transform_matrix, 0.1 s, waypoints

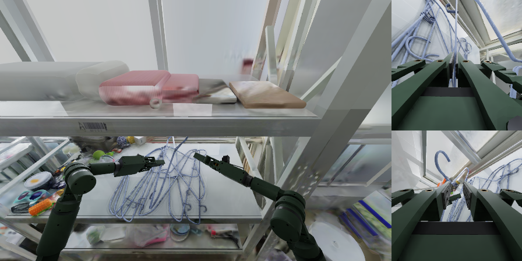R 529 -17 201, 67 73 -17, 34 -50 -79, 26. L 596 179 94, 59 -60 -53, 2 -65 76, 4. Base. Camera 107 0 622, 83 0 -55, 0 -100 0
right matrix: 0.663 0.344 0.665 0.529 -0.468 -0.503 0.727 -0.017 0.585 -0.793 -0.172 0.201; gripper: 0.026
left matrix: 0.805 0.020 0.594 0.596 0.460 -0.653 -0.602 0.179 0.375 0.757 -0.534 0.094; gripper: 0.004
base: 0.000 0.000 0.000

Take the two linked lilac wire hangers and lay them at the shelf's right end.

right matrix: 0.739 0.327 0.589 0.504 -0.595 -0.093 0.798 0.031 0.316 -0.940 0.126 0.221
left matrix: 0.815 -0.007 0.579 0.575 0.558 -0.260 -0.788 0.126 0.156 0.966 -0.208 0.114; gripper: 0.000
base: 0.000 0.000 -0.001
